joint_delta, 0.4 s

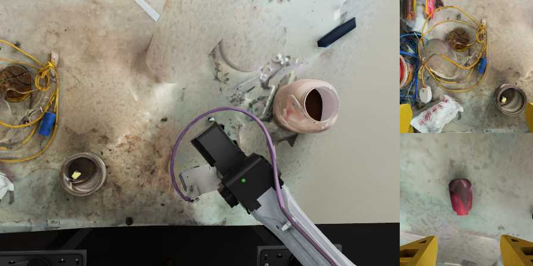R joints 39 100 73 -62 0 -73, 244 -108 84, 2 2 -100, 92 39 2, 49. L joints 12 78 98 -82 7 11, 282 347 308, 48 -2 -88, -3 -100 1, 93. Camera 299 6 860, 2 -8 -100, 0 -100 8

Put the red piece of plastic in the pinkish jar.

R520530492519502416499
